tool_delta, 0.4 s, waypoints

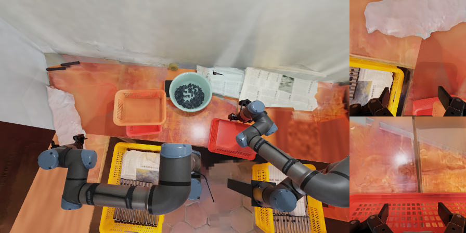R 436 1174 294, 0 100 0, 98 0 -20, 88. L -491 972 96, -3 97 26, -13 -26 96, 88. Camera 1231, 0 96 27, 100 0 0

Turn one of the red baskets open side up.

R474500495500500500500 L500500500500500499500
